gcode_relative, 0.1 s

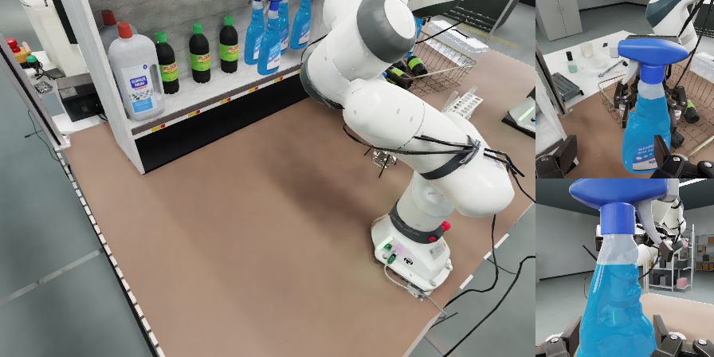R 465 -15 377, -62 79 0, 79 62 -1, 77. L 445 71 444, 63 -59 -50, -69 -73 0, 80. Camera -58 1145 768, 47 -47 -75, -63 -77 9

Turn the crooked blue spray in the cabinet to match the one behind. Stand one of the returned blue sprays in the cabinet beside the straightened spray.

T1 G91 G1 X0.0 Y0.0 Z0.0 A0.0 B0.0 C0.0 S37.1
T2 G91 G1 X-4.2 Y-7.7 Z1.8 A0.0 B-0.3 C-0.6 S80.5
